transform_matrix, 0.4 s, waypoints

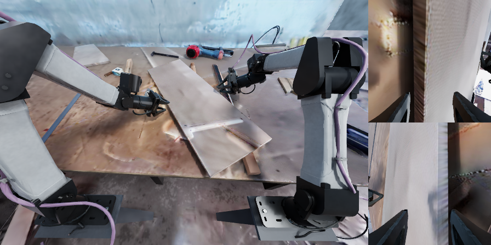R 530 -191 73, 21 82 -53, 28 -57 -77, 41. L 413 98 56, 44 -70 -56, 31 -47 83, 40. Camera -14 0 464, 62 1 -78, 1 -100 0
right matrix: 0.936 0.283 0.209 0.530 -0.011 -0.570 0.822 -0.191 0.352 -0.772 -0.530 0.073; gripper: 0.041
left matrix: 0.840 0.312 0.443 0.413 0.542 -0.469 -0.697 0.098 -0.009 0.826 -0.563 0.056; gripper: 0.040

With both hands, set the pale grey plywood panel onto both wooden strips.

right matrix: 0.940 0.247 0.234 0.582 -0.053 -0.574 0.817 -0.162 0.336 -0.781 -0.527 0.070; gripper: 0.040
left matrix: 0.829 0.281 0.484 0.472 0.558 -0.482 -0.676 0.119 0.043 0.830 -0.556 0.057
